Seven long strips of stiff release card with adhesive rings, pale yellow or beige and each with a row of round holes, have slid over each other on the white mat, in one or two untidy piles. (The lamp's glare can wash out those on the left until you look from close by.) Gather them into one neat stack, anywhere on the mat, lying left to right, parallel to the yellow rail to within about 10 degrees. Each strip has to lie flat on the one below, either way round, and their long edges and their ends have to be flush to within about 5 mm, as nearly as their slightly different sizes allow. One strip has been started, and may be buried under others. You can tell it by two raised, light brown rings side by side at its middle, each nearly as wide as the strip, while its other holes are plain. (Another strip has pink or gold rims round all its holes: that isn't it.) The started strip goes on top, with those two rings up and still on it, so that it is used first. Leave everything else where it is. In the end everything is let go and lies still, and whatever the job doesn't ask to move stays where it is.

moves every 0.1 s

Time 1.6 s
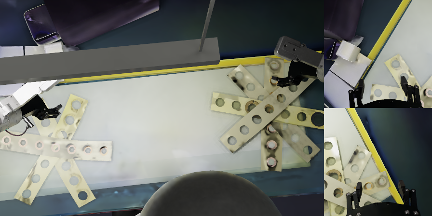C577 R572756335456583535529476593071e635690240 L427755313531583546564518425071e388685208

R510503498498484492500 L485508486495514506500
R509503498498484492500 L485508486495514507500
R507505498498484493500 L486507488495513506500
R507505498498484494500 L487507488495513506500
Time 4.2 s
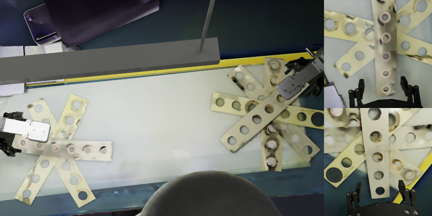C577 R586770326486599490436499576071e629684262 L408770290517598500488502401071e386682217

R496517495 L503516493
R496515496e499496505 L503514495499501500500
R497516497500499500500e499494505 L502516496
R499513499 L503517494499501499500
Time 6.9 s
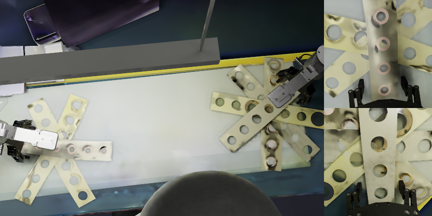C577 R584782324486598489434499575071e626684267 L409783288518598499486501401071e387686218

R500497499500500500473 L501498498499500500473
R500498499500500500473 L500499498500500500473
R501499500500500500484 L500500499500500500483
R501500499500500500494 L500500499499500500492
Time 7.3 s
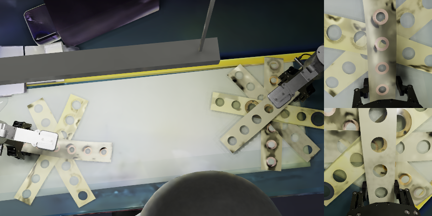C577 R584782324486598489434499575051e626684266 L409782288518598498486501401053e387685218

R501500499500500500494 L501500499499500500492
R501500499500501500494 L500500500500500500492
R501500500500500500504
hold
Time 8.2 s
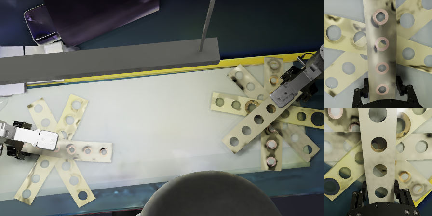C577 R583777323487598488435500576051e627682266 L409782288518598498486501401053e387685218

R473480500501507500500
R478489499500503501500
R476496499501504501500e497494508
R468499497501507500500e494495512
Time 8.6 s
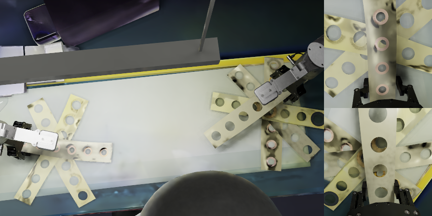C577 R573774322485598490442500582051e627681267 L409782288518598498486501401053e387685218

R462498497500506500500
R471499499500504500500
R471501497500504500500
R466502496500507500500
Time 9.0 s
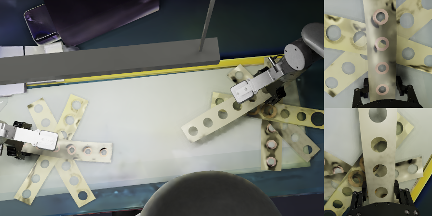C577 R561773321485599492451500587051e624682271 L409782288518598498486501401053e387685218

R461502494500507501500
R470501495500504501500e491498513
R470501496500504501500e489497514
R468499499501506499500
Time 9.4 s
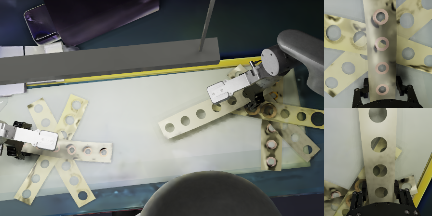C577 R549774319484598493459500591051e619683276 L409782288518598498486501401053e387685218

R462500496501507500500
R470501495500505501500
R470501494499504501500
R466501496500506500500
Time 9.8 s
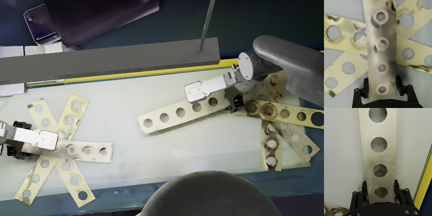C577 R536775317484599495468500595051e613686281 L409782288518598498486501401053e387685218

R461501495500507501500
R470501495500505501500
R470502494500505500500
R467502495500506500500
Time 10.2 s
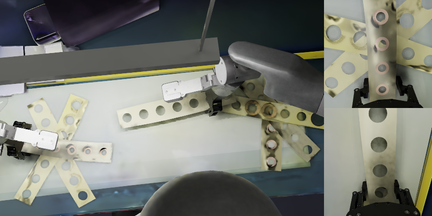C577 R524775315484599497478499598051e606691285 L409782288518598498486501401053e387685218

R467501494499505501500
R473501495499504501500
R482501497500503501500
R485501497500503500500
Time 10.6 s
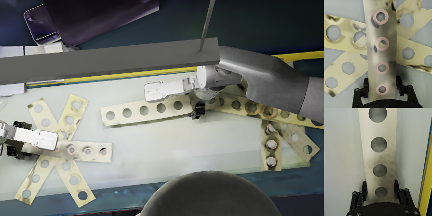C577 R515776314483599498484499599051e599694287 L409782288518598498486501401053e387685218

R486501497e490501506
R486500497500502501500e491500505
R491499501
R492499500500501500500
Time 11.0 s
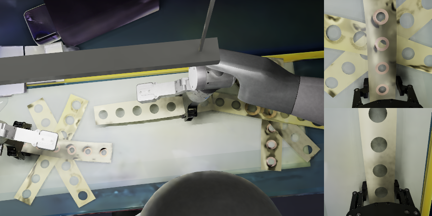C577 R511776313483598498487500599051e596695289 L409782288518598498486501401053e387685218

R491500500500502500500
R491500500
R491500498500501500500
R494500499
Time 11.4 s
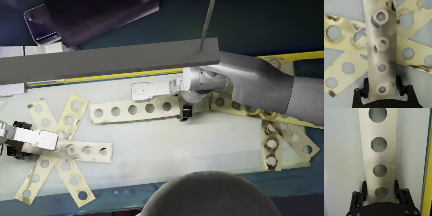C577 R508776312483599499489499599051e594696289 L409782288518598498486501401053e387685218

R497500499
hold
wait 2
R499508500
R499516500
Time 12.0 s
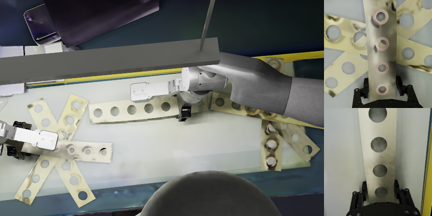C577 R507778313483598499489499599051e593697289 L409782288518598498486501401053e387685218

R499516498
R500514497
R500508499
R500503499
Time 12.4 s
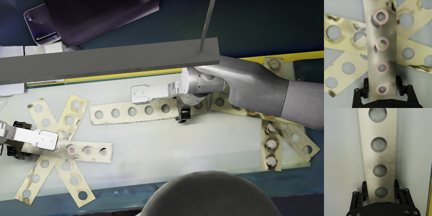C577 R507782312483598499490499599051e593699288 L409782288518598498486501401053e387685218

R499501499500500500521
R499501499500500500521
R500501499500500500514
hold
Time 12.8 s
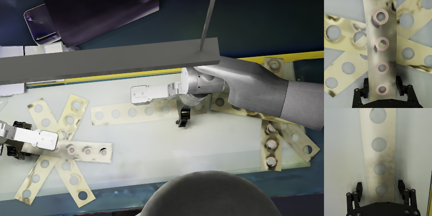C577 R507782312483598499489500599070e593699288 L409782288518598498486501401053e387685218

hold
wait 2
R500489500 L500492500
R500478500 L500484500
R514477502500501500500 L506479503
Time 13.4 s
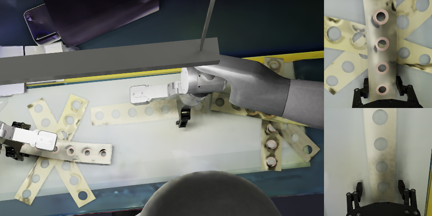C577 R508778311483598498489500599070e594698288 L410778287518598497486500401053e386683218

R528482501501503500500 L512478505501499500490
R525490501501503500500 L510484505
R525496500500503500500e522488492 L515493506501498500490e500498505
R531498498500503500500e527487488 L525499507501497500490e501504509
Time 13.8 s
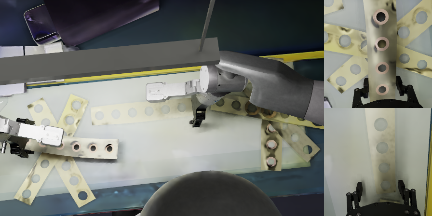C577 R518774311482598499493500600070e604693285 L415774288517598498489500401053e386682218

R539499500501503500500 L530500508501498500490
R538499497500503500500 L530500508501497500490
R539500496499504499500 L531500507500497499490
R537500496500504500500 L531500507500498499490
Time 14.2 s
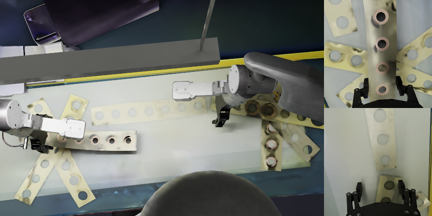C577 R533774311482598501498499600070e615689278 L427774291517598499494500400053e388687222

R537500495500504500500 L531500507501498499490
R538500495499504500500 L531500507501497499490e504507515
R537500496499504500500 L530501506500497500490e505506517
R538500496500504500500 L529499508500498500490
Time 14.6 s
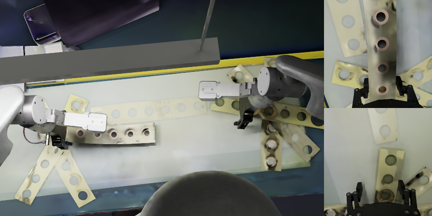C577 R548774310482598501502499600070e625685269 L439775294517598500499500400053e390691228

R537500496500504500500 L531499508501498499490
R538500496500504500500 L531500507501497500490
R537499496500504500500 L531501506500497500490
R538500495499504499500 L532500507500498499490e508504522
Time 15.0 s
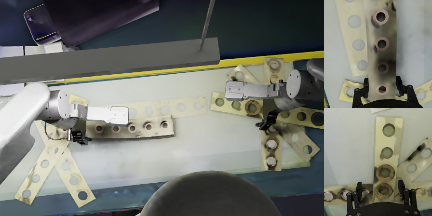C577 R562774309482598502507499600070e631679259 L451775296518598500503500400053e393697235

R537500495499504500500 L530500507501498499490e508500523
R537500496500504500500 L527499509501498500490
R535501495499504499500 L527499506500498500490
R530501495499503499500 L522500506500498500490
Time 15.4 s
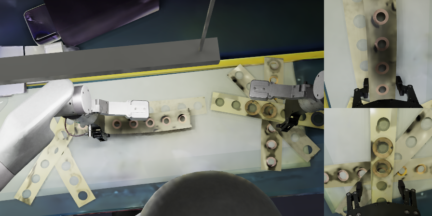C577 R576773308482598503512499599070e635675251 L462776299518598501507500400053e397698242

R524501496 L518500505
R516501497499502500500 L511500503501499500490e502494512
R513501497 L508500502e500491511
R512500497 L505499504501499501490
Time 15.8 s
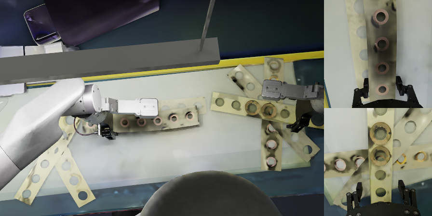C577 R582773307482598503513499599070e637673247 L466776300518598502508501400053e398698247

R512500497500501500500 L508499503
R510501498 L507499503
R509501498500502500500 L506500503
R508501498 L505500503500499500490e502495508
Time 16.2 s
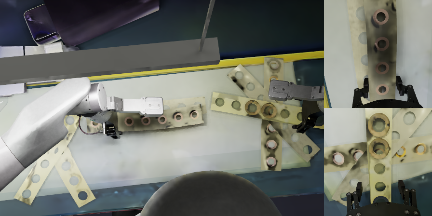C577 R586773307482598504515499599070e637671245 L469776300518598502509500400053e399699248

R509501498 L505500503e501494509
R508501498 L503499504
R505500498 L503499502
R502500498 L501499502
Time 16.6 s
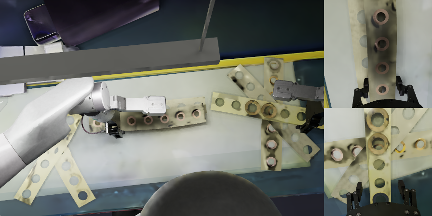C577 R588773307482598504516499599070e638671244 L470776301518598502509500400053e400697251

hold
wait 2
R501507499 L501503509500499500490
R501511500499501500500 L501505515
R499512499 L502505514500499500490
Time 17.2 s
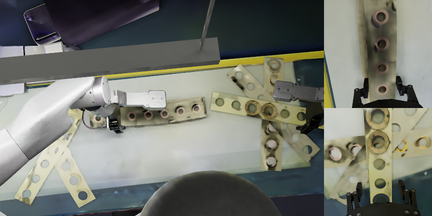C577 R588776307483598503516499599070e637671245 L471777305518598502511500401053e401698252

R498510500 L501504511
R499508499 L501503508
R499507500 L500504505
R499507500 L500506503e501497504
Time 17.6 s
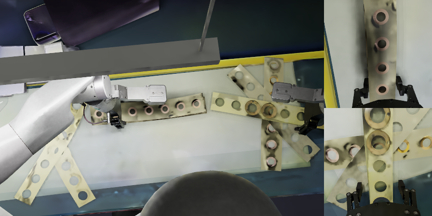C577 R589779307483598503517500599070e637673246 L471779308518598502511500401053e403699254

R498508500 L500507502e501497503
R498508499 L499506503501499500490
R498507499 L500506503
R499504500 L501504501
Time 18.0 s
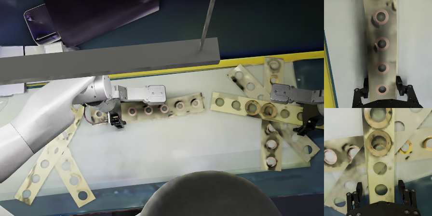C577 R588782307483598503517500599070e637673247 L471782308518598503512501401053e403699255

R499502500
R499501500500500500470 L501500500500500500519
R498500500500500500470 L500500500500500500519
R498500500500500500480 L500500501500500500514
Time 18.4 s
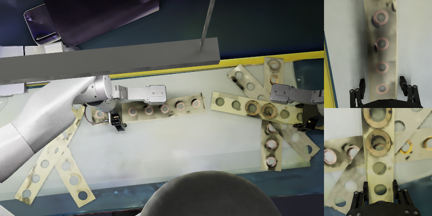C577 R589782307483598503517500599047e637674247 L471782309518598503512501401068e403699255

R499500500500500500494
R499500500500500500494
R499500500500500500494
R499500500500500500504
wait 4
R499492500 L500489500
R500484500 L500478500
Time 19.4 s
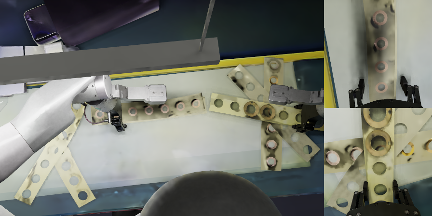C577 R587780306483598502516501599047e637673247 L471779308518598502512500401070e402698254

R493479501501499500500 L490478494501495500500
R486479500501498500500 L480485487501490500500
R475487497501496500500 L474494481500487500500
R470495496501495499500 L473499478500486499500
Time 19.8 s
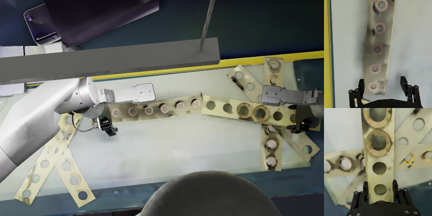C577 R580775304483599502512500599047e637673247 L463773303517598506527501404070e397695246

R472499496501496500500 L478501481500489499500
R472499496501496501500 L477501481499489500500
R469500494500495500500 L474500479500486500500
R472500494500495500500 L476501482500488500500
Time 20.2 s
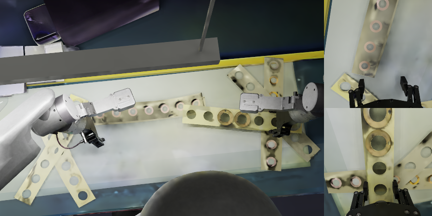C577 R568774301482598501506500600047e635676252 L453773296517598510544502410070e391693233

R472500495500495500500 L477502480499489500500
R469501494500495500500 L474501479500487500500
R472500495501496500500 L476501481500489500500e490479475
R472500494501496500500 L476501480499489500500e491475478
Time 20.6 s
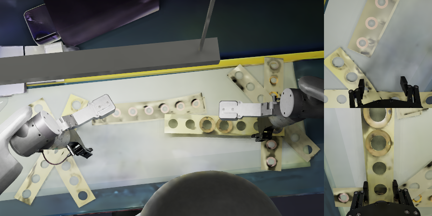C577 R556774298483598501500499600047e631681259 L444773289516598513559501419070e387686221

R468501493500495500500 L472501479499487501500
R472501493499495500500 L476501482500489501500
R473501494500495500500e488516514 L476501480500489500500
R470500495500495500500e486517516 L473500477499487500500
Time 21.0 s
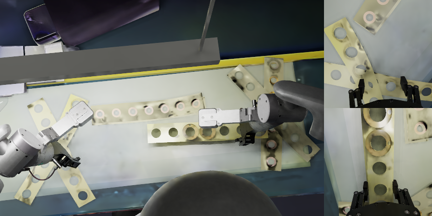C577 R544775295483599499493499600047e626686265 L435773281514598516573501431070e385674213

R473501493499496501500 L475501481499489501500
R485506497 L478501483500490501500
R494511500 L478501481499490501500
R497512499 L479501481498491501500
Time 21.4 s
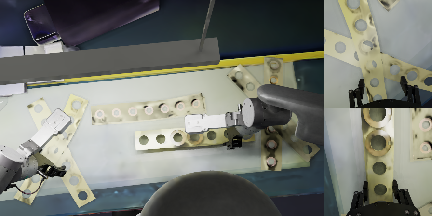C577 R538777294482598499490500600047e622690269 L426773275511598518582501443070e385660210

R498510499500499500500 L485501486499493500500
R500508500 L488501488499495500500
R501506501 L489501489499495500500
R501505501 L491501491500496501500
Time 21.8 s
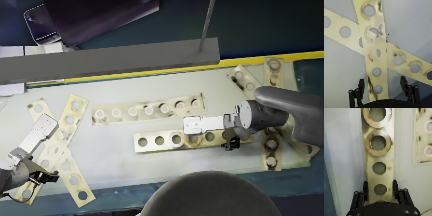C577 R537780293482598498490500599047e622692269 L421773271510598519587501450070e386654209

R501505500 L492501492500497501500
R502505501 L495501492499497500500
R502504501 L494501492499497500500
R502504501 L494501493499497500500
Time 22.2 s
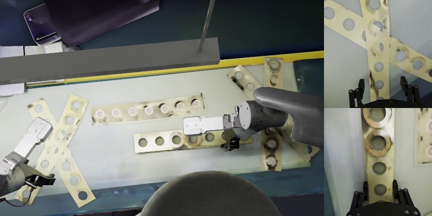C577 R537781293482598498489500599047e621692269 L419773269509598520589501454070e387651208

R501504501e499496503 L494501493499497500500
R501503501e499496504 L496501496
R502499503 L497501497
R502499503501500500525 L499501498
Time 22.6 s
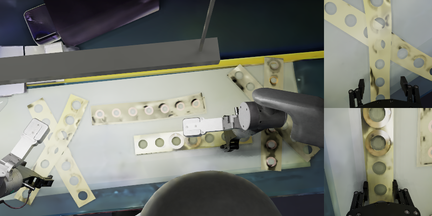C577 R537782293482598498489500599050e621691270 L418773268509598520589501455070e387650208

R501500502501501500525 L499501498
R502500502500501499517 L499501498
L499501498
R501500502 L499501498
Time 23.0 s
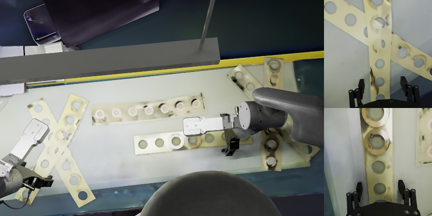C577 R538782293483598498490500599071e621691270 L418773268509598520590501455070e387650208

hold
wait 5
R500489500 L498510500
R500479500 L496519500
R507478502501504501500 L499520500
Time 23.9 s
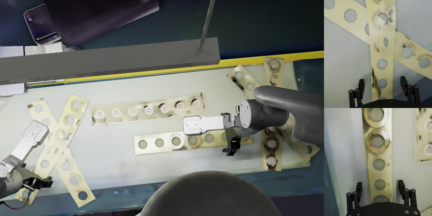C577 R538777293483598498491500600071e622689269 L416778268509598519590501456070e386654209

R514482502501509501500 L501517500
R524491500501514500500 L502512500
R529498498500517500500 L502507500
R533501496499518500500 L501503501
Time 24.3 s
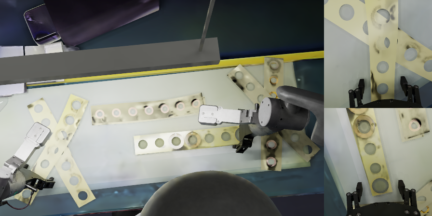C577 R547773295482598503511499599071e629686261 L416782268509598519590501456070e386658210

R533501496499518500500
R534502496499518500500 L501500501500501500474
R534502496500518500500 L501500501500501500474
R533502496500517500500 L501498500500501500483
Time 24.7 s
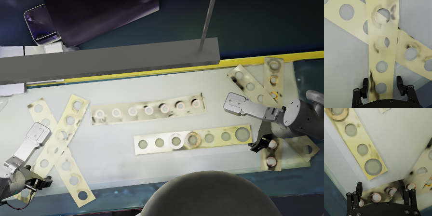C577 R560773295482598508537499593071e635681249 L416782268509598519589501455056e386658210

R533502495499517500500 L501498501501500500490
R533501496500518500500 L501499501501500500490
R533500497500517500500 L502499500500501499490
R521501497500510499500 L502499501
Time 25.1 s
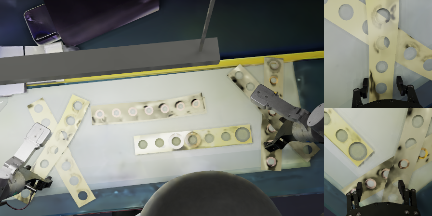C577 R571773295484598512558499582071e638673241 L416782267509598519589500455056e386657209

R519501499500509499500
R518500499500510500500 L501500502
R521500500500510499500
R514500498500507500500
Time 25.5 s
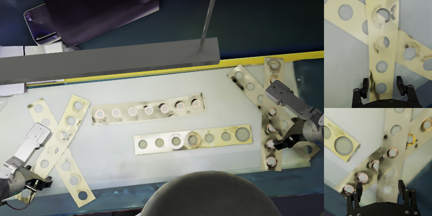C577 R578773295485598515568499573071e639668238 L416782267509598519589500455056e386657209

R512501498500505500500
R511501498499505500500
R510501498500505500500
R509500499500505500500
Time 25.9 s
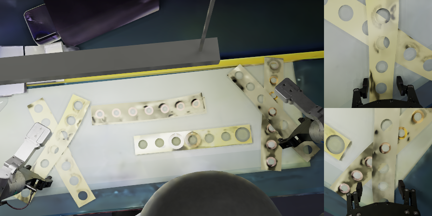C577 R581773295486598516573500569071e639665237 L417782268509598519589500455056e386657210

R509501497499505499500
R509501499500505499500
R507500499500504500500
R505500498
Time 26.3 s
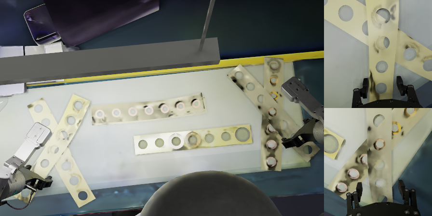C577 R584773295487598516577499564071e639664236 L417782268509598519589500455056e386657209

R503501498
R501501498
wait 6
R502510498 L500489500
R505520496 L500478500
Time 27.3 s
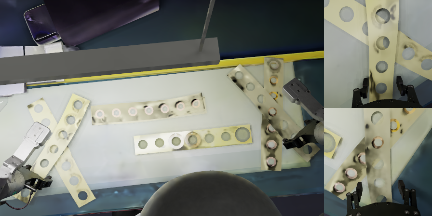C577 R585776295487598517577499564071e639664236 L417779268510598519589500455056e386656209

R503521495 L506476505500503501490
R500518497 L514480509500507501490
R499512500 L524489515501511499490
R499507500 L530498518501514499490
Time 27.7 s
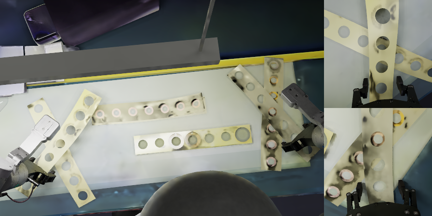C577 R586782293487598516577499564071e639667237 L423773272511598518583501444056e386656209

R499504500 L526501515500511499490
R499502500 L527500516500511499490
L528500518500513500490
L526500516501510499490
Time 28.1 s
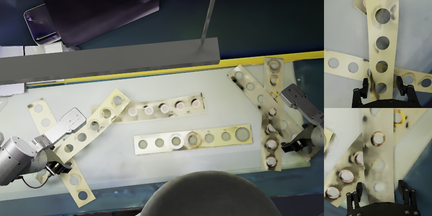C577 R586782293487598516577499564071e639668238 L433773279514598515571501430056e385671212

R499500501500500500474 L525500516501510499490
R500500501500500500474 L528501518500513499490
R499500500500500500484 L526500516501511498490
R499501498500500500494 L526501515500511499490
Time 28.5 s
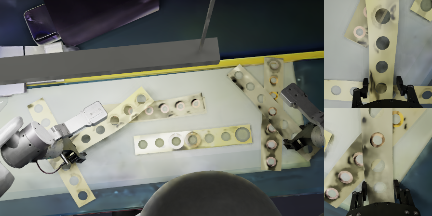C577 R586782294488598517577499564052e639668238 L443774285517598513558501419055e387684218

R499501498500500500494 L528502516499513500490
R499501498499500501494 L526500515500511499490
R500501498499500501504 L524500515501511500490
L528502517500513500490
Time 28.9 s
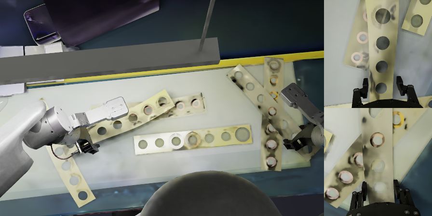C577 R586782294487598517577499564052e639668238 L453774292518598510543501410055e390692229

L525501514500511499490
L522500514501510500490
L521501513500511500490
L521501512500510500490
